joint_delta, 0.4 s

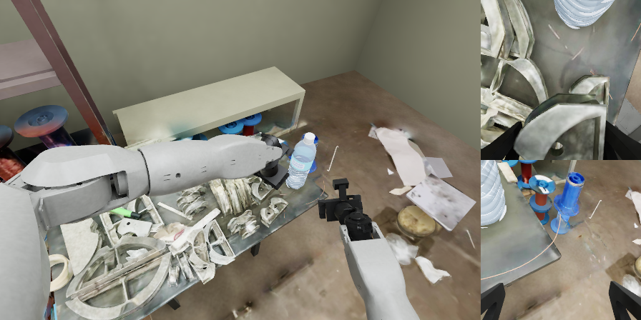R joints 6 -10 1 98 1 -39 0, 593 -292 68, 79 -10 -60, 2 -98 19, 89. L joints 71 22 -97 -78 101 53 -27, 633 -62 133, 21 -19 -96, -68 -73 0, 63. Torso joints -64. Base. Camera 156 60 794, 65 -2 -76, -1 -100 2

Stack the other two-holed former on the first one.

R500500500500500500500499 L464463497518512469462459 B500500500
